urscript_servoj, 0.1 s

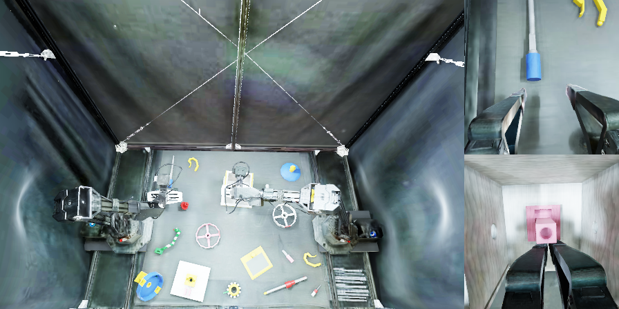R joints -13 28 -4 -22 65 92, 170 -22 62, 35 -4 -93, -9 -100 1, 0. L joints 13 -14 65 -117 -48 54, 183 302 61, 67 -2 -74, -1 -100 3, 45. Camera -230 48 1236, 46 -3 -89, 0 -100 3
servoj([-0.2231, 0.4864, -0.0731, -0.3858, 1.1382, 1.6124]) # right
rq_move(255) # right
servoj([0.2312, -0.2515, 1.1333, -2.0473, -0.8292, 0.9462]) # left
rq_move(69) # left

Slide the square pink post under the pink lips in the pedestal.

servoj([-0.2398, 0.4950, -0.0863, -0.3849, 1.1325, 1.5937]) # right
